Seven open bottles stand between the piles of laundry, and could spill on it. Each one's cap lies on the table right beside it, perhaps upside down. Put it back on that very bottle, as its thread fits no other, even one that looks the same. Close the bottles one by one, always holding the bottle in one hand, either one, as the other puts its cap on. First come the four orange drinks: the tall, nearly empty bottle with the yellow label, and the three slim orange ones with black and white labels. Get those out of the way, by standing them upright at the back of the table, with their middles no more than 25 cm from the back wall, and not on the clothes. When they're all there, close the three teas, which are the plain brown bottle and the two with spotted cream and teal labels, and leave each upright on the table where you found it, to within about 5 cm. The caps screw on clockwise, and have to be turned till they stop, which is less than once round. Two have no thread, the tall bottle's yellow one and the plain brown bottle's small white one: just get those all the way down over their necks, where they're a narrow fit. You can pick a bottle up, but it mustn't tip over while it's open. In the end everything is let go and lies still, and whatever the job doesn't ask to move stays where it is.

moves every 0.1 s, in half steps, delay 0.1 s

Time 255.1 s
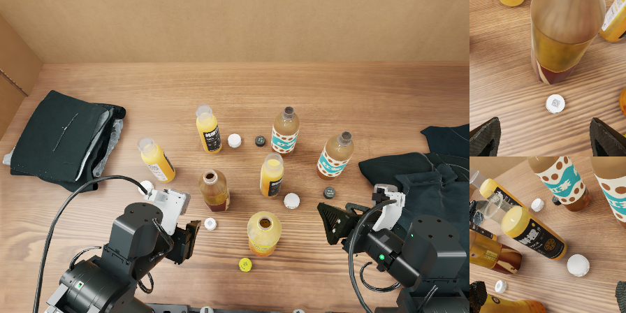C563 R538646290447548570574567510092 L467654285531580551590491458062

R449472491423504566500 L559494489476514505500
R450470493421506560500 L536486498488504499500
R450472493419508558500 L522478505
R450472493419510552500 L514476507502498494500
R450472493417510551500 L514478507504498494500
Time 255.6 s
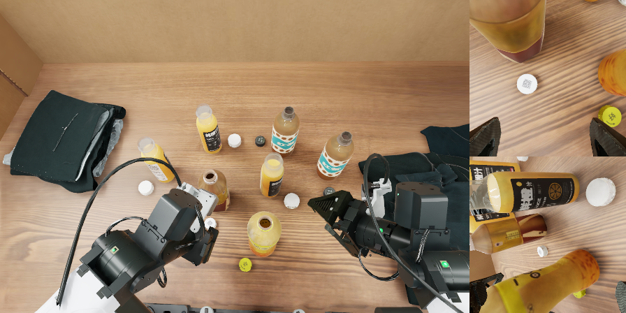C563 R530650286432562540546578457092 L473657283529588538588491454062

R448472495414510545500 L512478507504498494500
R448474497414510541500 L508484508
R446474497414510537500 L506490506
R444476497412510533500 L504494502
R440478499415506529500 L502496502
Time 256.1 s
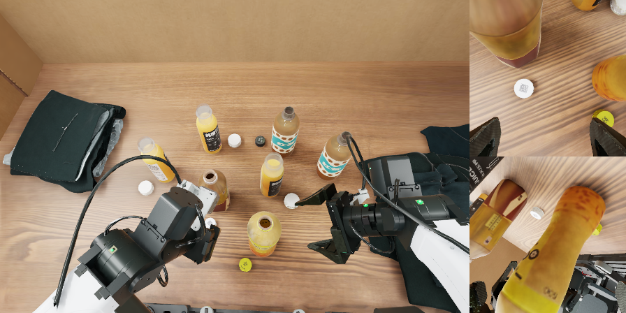C563 R522653281421561502527539412092 L474654283531586540588489455062

R440478501419504524500
R448474507439504519500
R458474508455504516500
R471472514477504513500
R479474515491504513500
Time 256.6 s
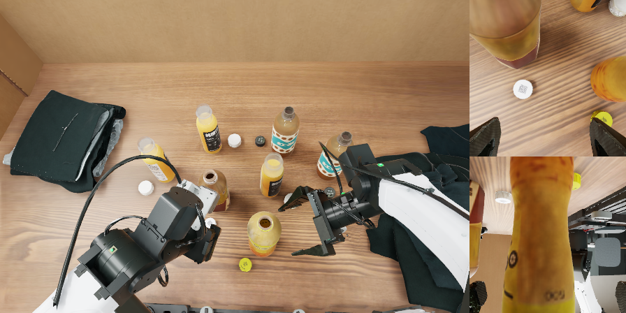C563 R515653279417552480524501403092 L474654283531586540588489455062

R485474515499502510500
R487476515502502508500
R489478517502500508500
R489478515502500508500
R491482513504500508500
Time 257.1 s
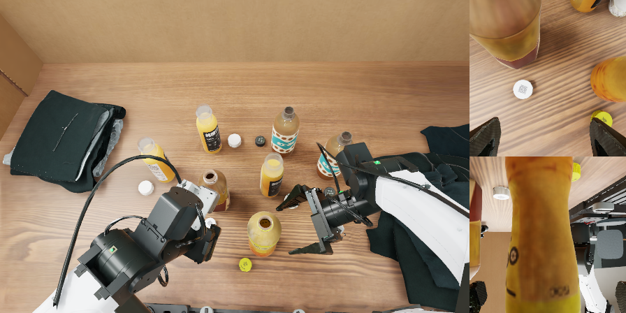C563 R513651280415549480523499403092 L474654283531586540588489455062

R494490506
R496496504
R498498502
hold
hold
